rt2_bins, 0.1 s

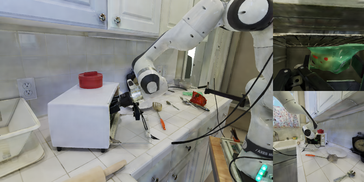R 706 62 103, 84 36 -40, -40 92 -1, 77. Camera 332 655 418, 29 -91 -29, -95 -32 4

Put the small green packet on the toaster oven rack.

0 130 129 127 128 128 128 148
